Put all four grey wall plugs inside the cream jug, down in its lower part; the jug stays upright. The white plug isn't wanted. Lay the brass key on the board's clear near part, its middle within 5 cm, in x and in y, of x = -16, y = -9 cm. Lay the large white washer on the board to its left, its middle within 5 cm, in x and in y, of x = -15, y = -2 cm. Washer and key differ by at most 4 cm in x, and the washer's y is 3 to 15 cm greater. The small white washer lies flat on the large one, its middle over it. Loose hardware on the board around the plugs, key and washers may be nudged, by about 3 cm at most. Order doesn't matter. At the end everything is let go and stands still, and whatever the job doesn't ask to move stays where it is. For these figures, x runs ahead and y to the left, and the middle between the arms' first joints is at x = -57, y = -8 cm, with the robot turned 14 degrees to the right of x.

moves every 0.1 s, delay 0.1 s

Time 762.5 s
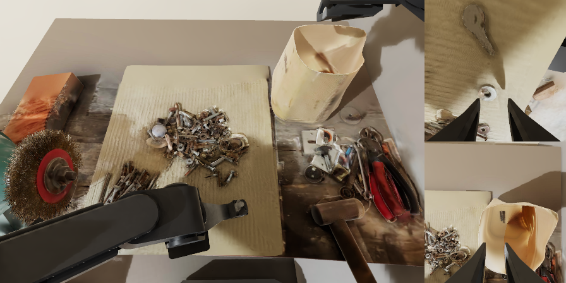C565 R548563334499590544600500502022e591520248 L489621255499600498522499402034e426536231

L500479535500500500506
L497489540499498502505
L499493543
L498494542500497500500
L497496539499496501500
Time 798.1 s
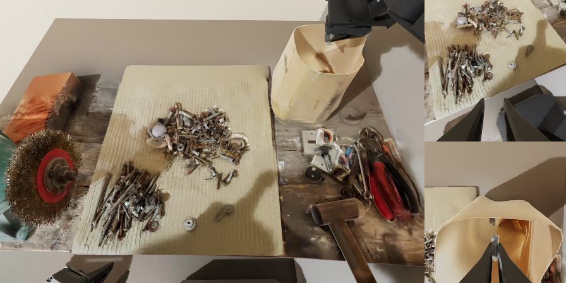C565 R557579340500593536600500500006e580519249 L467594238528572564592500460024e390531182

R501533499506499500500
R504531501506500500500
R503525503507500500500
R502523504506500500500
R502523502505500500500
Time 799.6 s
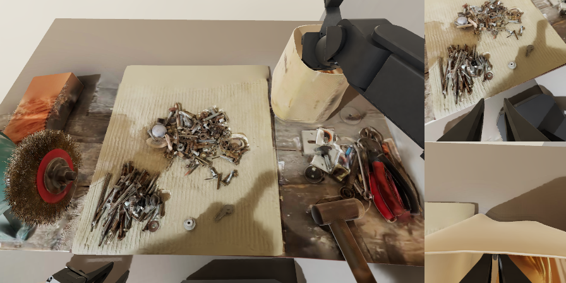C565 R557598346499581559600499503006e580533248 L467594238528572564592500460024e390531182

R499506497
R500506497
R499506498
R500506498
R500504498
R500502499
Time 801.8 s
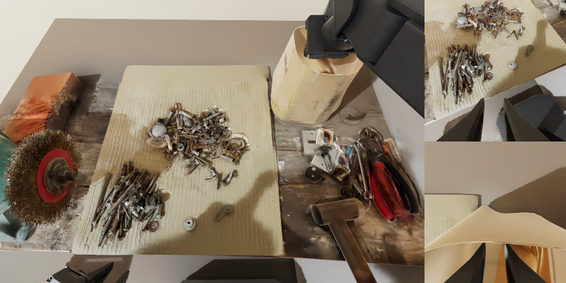C565 R556590343499589545600500502023e577526249 L467594238528572564592500460024e390531182

R504454493491500500500
R495451487492496499500
R492452481493493498500
R483468477497488498495
R474482477500486498495
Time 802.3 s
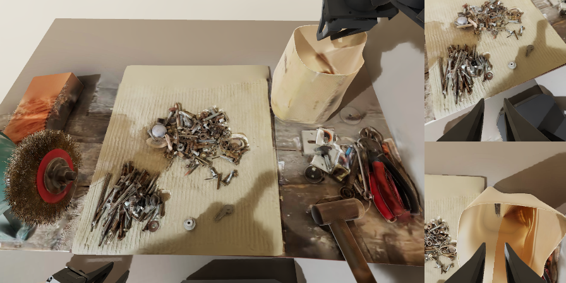C565 R553572334498596528600500507022e582517249 L467594238528572564592500460024e390531182

R471492474499485497500
R471497475499486497500
R475500475500486497500
R481503478500488497500
R482511477499487496495
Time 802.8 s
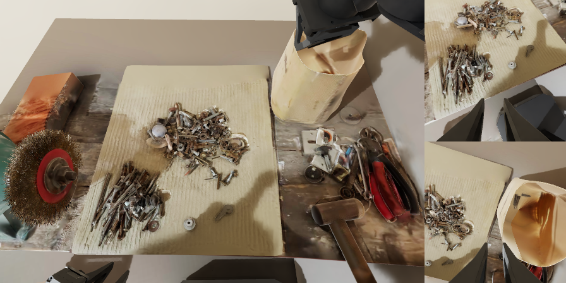C565 R538569323494596526595498530018e588516249 L467594238528572564592500460024e390531182

R481518477497485495495
R487517481497489496500
R488521484498490497500
R484524484498486496500e492500501
R487524486498488496500e491498501
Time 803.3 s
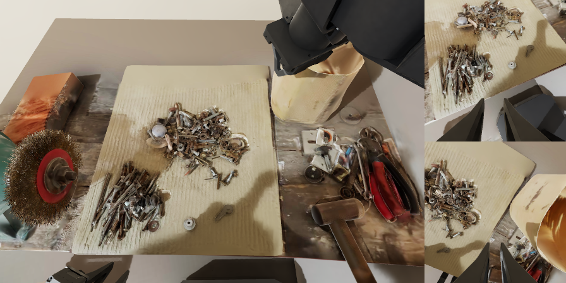C565 R530576314493597522587495550013e588519249 L467594238528572564592500460024e390531182

R487522487499488494500
R482522486499486496500
R484522487498489497500
R486529486498489496500
R486530487499487495500
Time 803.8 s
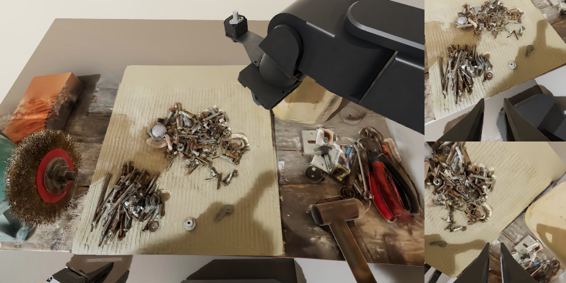C565 R522587307494598518573492568013e583521249 L467594238528572564592500460024e390531182

R489523490498490495500e483503501
R488525489498490495500e481504500
R488526490500488495500
R490522492500491496500
R489527489499490495500
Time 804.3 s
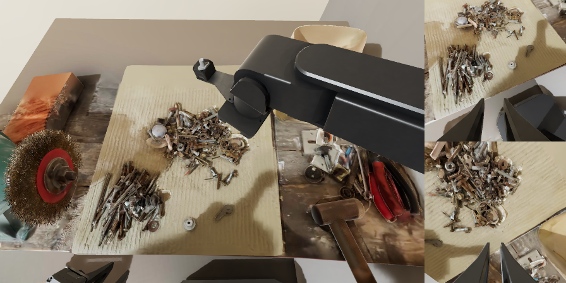C565 R514598301496599515556489582013e576524249 L467594238528572564592500460024e390531182

R489527491500489495500
R490526491500491496500
R494525493500494497500
R499521497500496497500
R501518500500498497500
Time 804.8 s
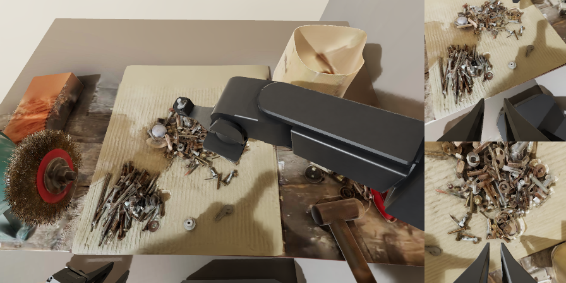C565 R509610296498599514541488591013e569529248 L467594238528572564592500460024e390531182

R500515500501499498500
R500513500501499499500
R501511499
R501510500500499498500
R500509500
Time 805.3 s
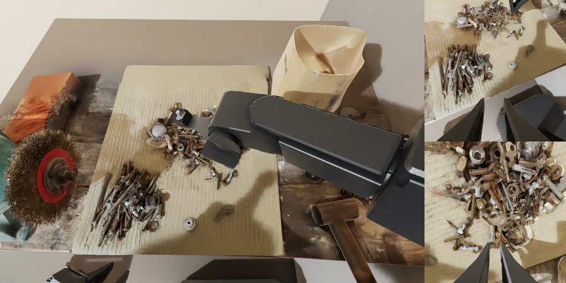C565 R508615295498599514538487592013e566533247 L467594238528572564592500460024e390531182

R500509501501499498500
R501509500e497509498
R502506500e499508498
R500504498
hold
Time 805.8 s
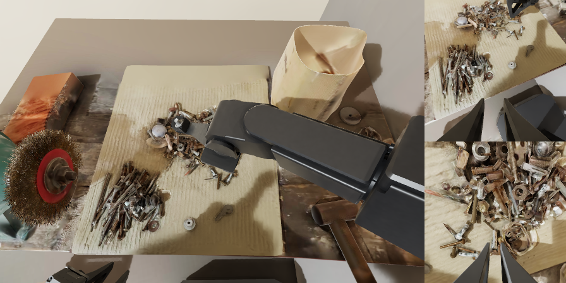C565 R507619294500599515536486592013e564535247 L467594238528572564592500460024e390531182

R501499503
R501499503
R501499502
hold
hold
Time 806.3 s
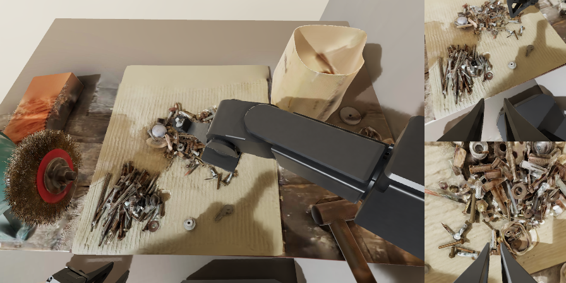C565 R508619295500599515536486592013e564536247 L467594238528572564592500460024e390531182

R498505499
R498510498
R499511498
R501513497
R502512499
R502510500
R503510499
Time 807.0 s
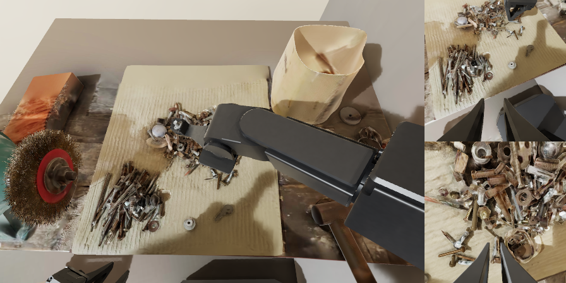C565 R506622294499599515536486592013e562537246 L467594238528572564592500460024e390531182

R503510499
R503510499
R503509499
R503508498
R503507499
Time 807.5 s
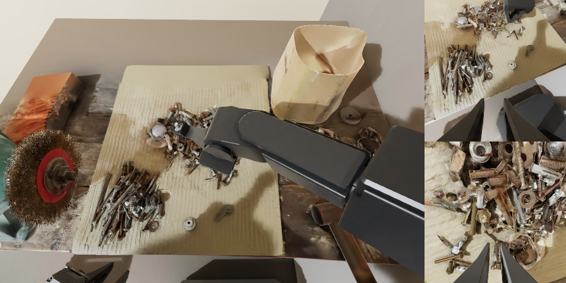C565 R506624295499599515537486592013e561538245 L467594238528572564592500460024e390531182

R502507499
R502506499
R502506498e502507499
R503505498e503506499
R501505496
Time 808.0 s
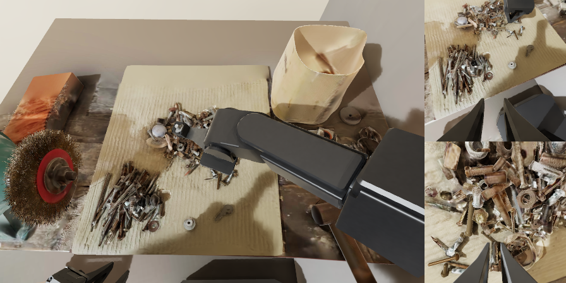C565 R507625295501599517535484592013e561539245 L467594238528572564592500460024e390531182

R502503498
R503502500
R503502500
R502502500
R501502499
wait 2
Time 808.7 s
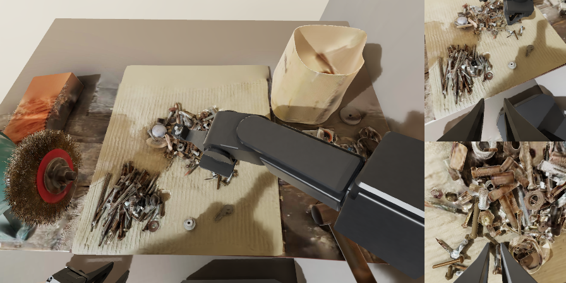C565 R506626294500599515536486592013e561540245 L467594238528572564592500460024e390531182

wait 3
R502500500
R502500501500499500495
R503501502500499500495
R503500503500500500495
R504500503500501500495
R503499503
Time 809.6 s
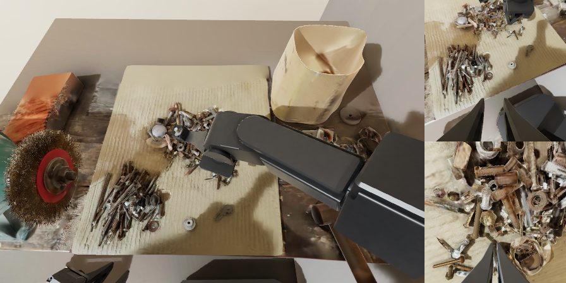C565 R506626294499599515534486593004e561540245 L467594238528572564592500460024e390531182

R503500503
R503500503
R503500503500501500507
R503499503
R502499502
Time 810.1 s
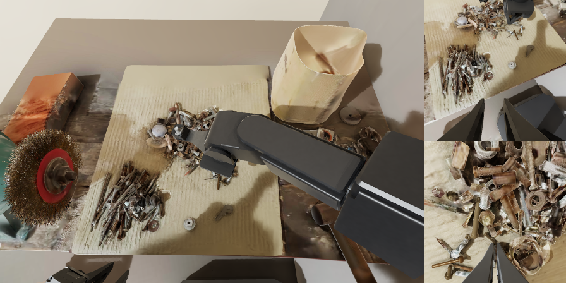C565 R507626294499599515535486593003e561540245 L467594238528572564592500460024e390531182

R502500502
R501499501
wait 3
R500498501
R500496501
R499494502
R498493501
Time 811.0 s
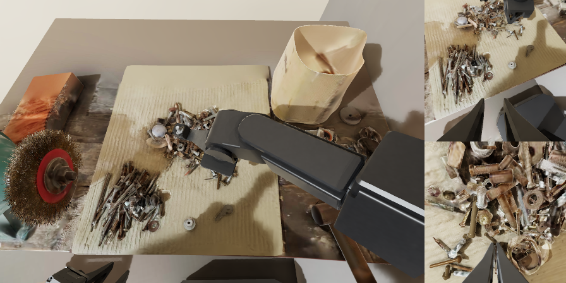C565 R507626294500599515535486593003e561540245 L467594238528572564592500460024e390531182

R497490502
R496487502
R496484502
R496482502
R494487500
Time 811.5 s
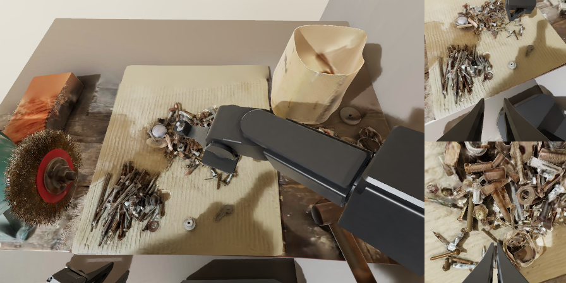C565 R508623295501599515536486592003e562539245 L467594238528572564592500460024e390531182

R493491499
R493494498
R493495498
R494495499
R493495498
R494495499
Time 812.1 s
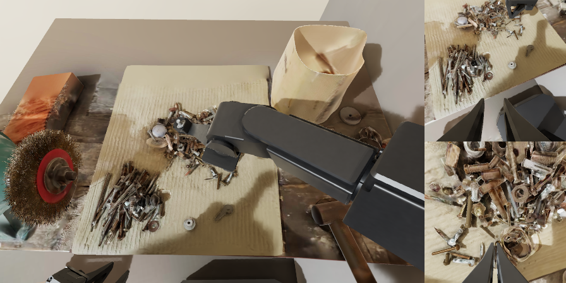C565 R508622295501599515536486592003e562538246 L467594238528572564592500460024e390531182

R495496499
R497498500
R497499499
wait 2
R502483502500502501500
R504467504501504502500
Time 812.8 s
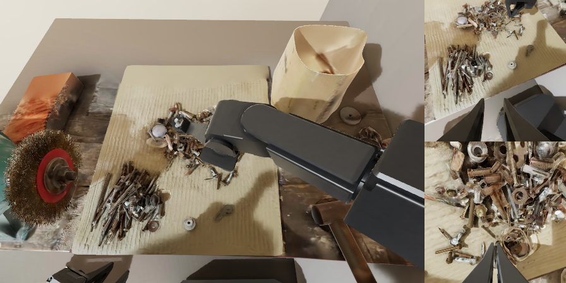C565 R507619295500599514537487592003e565536246 L467594238528572564592500460024e390531182

R512454513503510504500
R522454519502516505500
R525462519501517505500
R523467519502517505500
R522468518502518505500
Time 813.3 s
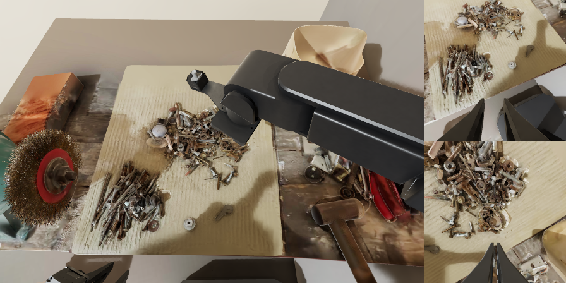C565 R514600302497598517558487580003e575528249 L467594238528572564592500460024e390531182

R523466518502518504500
R524465520503518504500
R523465521503518504500
R524466520503518504500
R524467520504518504500
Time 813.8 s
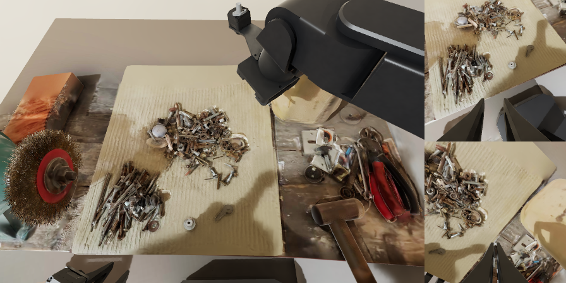C565 R524583312497597522582490556003e583521249 L467594238528572564592500460024e390531182

R529470522503519503500
R531473523503519503500
R534482526502517503500
R539491526500516503500e503488499
R541497526500516502500e501490500
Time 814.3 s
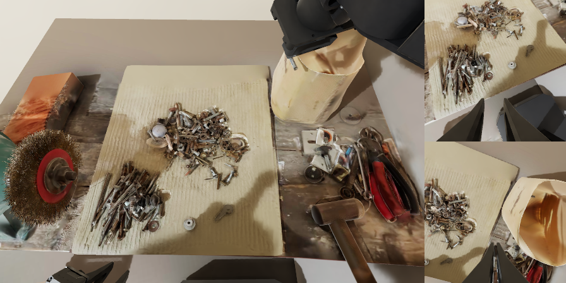C565 R534570321496596527595495531003e586515249 L467594238528572564592500460024e390531182

R545499528501515499500
R543504526500514501500
R538508523500513502500
R526508516500510501500
R513513510500506501500
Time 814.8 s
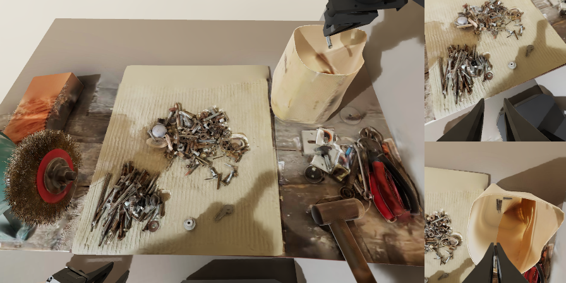C565 R553569333500596528599497510003e585513249 L467594238528572564592500460024e390531182

R506518508501503501500
R506521506501504501500
R508524503500504500500
R506523501
R503518501499502500500
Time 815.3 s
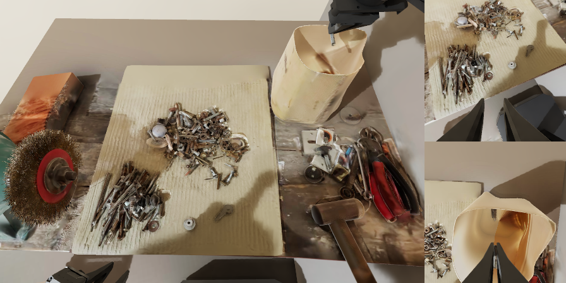C565 R556572337500595532600499505003e583515249 L467594238528572564592500460024e390531182

R503516501
R503517501500502501500
R504519500
R504519499499502500500
R504515499
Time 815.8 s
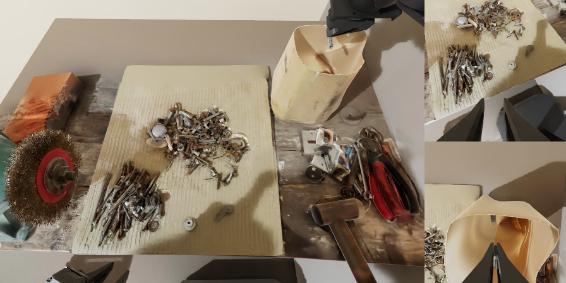C565 R557575339499594534600500503003e581516249 L467594238528572564592500460024e390531182

R500511498
R498510497
R499510497
R499510497
R500510498
R499509498
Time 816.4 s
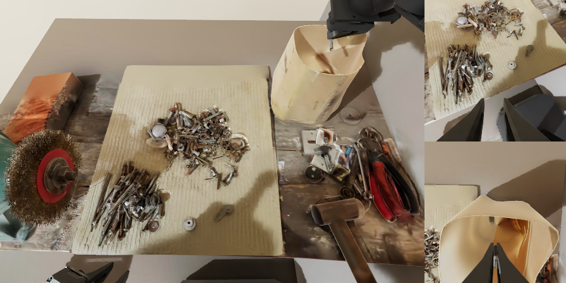C565 R558577339500594534600499502003e581517249 L467594238528572564592500460024e390531182

R500505499
hold
hold
hold
hold
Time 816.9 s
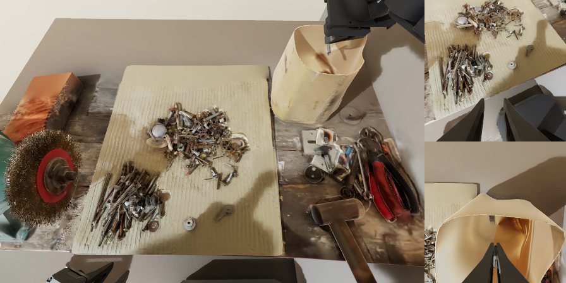C565 R558579339500594533600499502003e580518249 L467594238528572564592500460024e390531182

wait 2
R499510501502500500500
R498519503505500500500
R497528501505500500500
R496529501506499500500
R496522503507499501500
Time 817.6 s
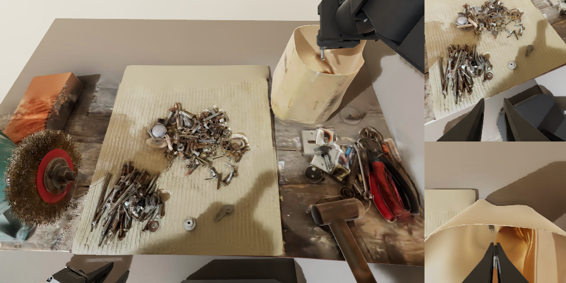C565 R558585341500591541600499501003e580522249 L467594238528572564592500460024e390531182

R497517504507499501500
R498516504507499500500
R499517503506499500500
R499516501504499500500
R502513500503500500500
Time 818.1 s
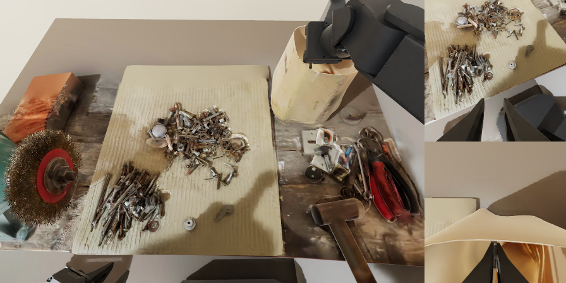C565 R556594343499585553600500502003e580529249 L467594238528572564592500460024e390531182

R502509501
R501508501502500500500
R502508501
R500510500501500500500
R501510500502500500500
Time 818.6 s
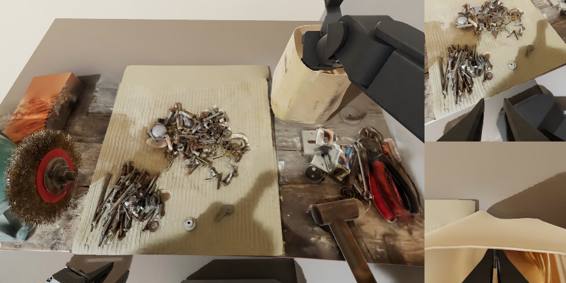C565 R556598344499583556600500502003e580532248 L467594238528572564592500460024e390531182

R501507500
R501504499
hold
hold
hold
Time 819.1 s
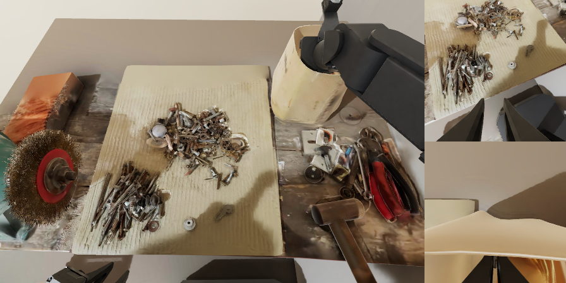C565 R556600344499582557600500502003e579533248 L467594238528572564592500460024e390531182

R500499500500500500520
R500499500500500500520
R500497500500500500513
R500495500
R499490502
